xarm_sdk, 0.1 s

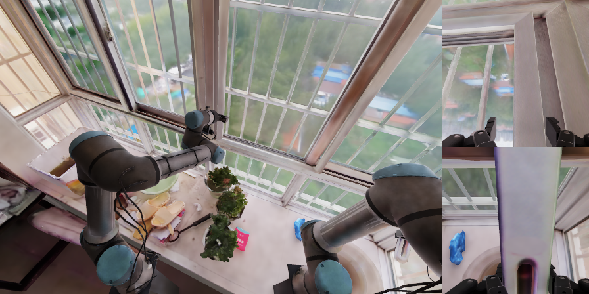R 209 -850 521, 33 -11 -94, -34 -94 0, 51. L 744 57 764, 78 -36 -50, 42 91 0, 64. Camera -112 27 1431, 67 2 -74, 6 -100 3
right.set_servo_cartesian([209.2, -850.1, 520.7, -179.7, -20.2, -19.8])
right.set_gripper_position(494)
left.set_servo_cartesian([744.1, 56.7, 763.5, -179.9, 59.7, 155.3])
left.set_gripper_position(621)

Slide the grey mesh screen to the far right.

right.set_servo_cartesian([200.5, -844.3, 506.8, -179.6, -18.4, -19.8])
right.set_gripper_position(102)
left.set_servo_cartesian([736.8, 34.4, 763.5, -179.9, 59.7, 154.9])
left.set_gripper_position(613)
